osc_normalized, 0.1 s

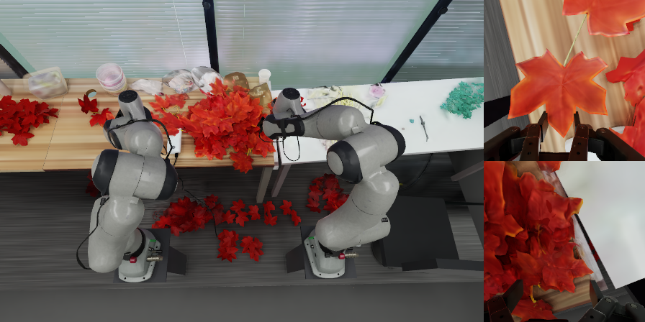R 518 -192 115, 4 11 -99, -41 -90 -12, 88. L 490 435 132, 4 14 -99, 97 -23 0, 37. Camera -175 -14 1323, 41 -3 -91, -2 -100 2

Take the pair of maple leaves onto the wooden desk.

[-0.001, -0.006, -0.011, 0.003, -0.003, 0.026, -1.00, 0.007, 0.039, -0.030, 0.000, 0.002, 0.030, 0.50]
